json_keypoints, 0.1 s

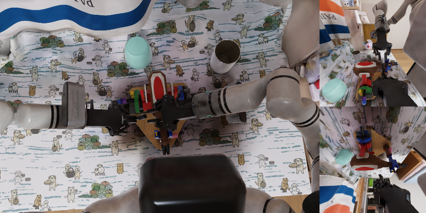R 235 36 234, 0 77 -64, -100 0 -1, 21. L 238 95 186, 0 -84 -54, -100 0 -1, 4. Camera 109 28 964, 20 -1 -98, -7 -100 0
{"right": {"points": [234.8, -56.6, 309.8, 255.7, 36.0, 233.7, 215.0, 36.1, 233.4]}, "left": {"points": [237.9, 195.2, 251.3, 225.7, 94.6, 185.9, 250.1, 94.5, 186.1]}}

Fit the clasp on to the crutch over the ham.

{"right": {"points": [236.4, -54.2, 308.8, 257.3, 38.6, 232.9, 216.9, 38.8, 232.7]}, "left": {"points": [237.7, 195.2, 251.1, 227.7, 94.5, 185.8, 247.7, 94.4, 185.9]}}
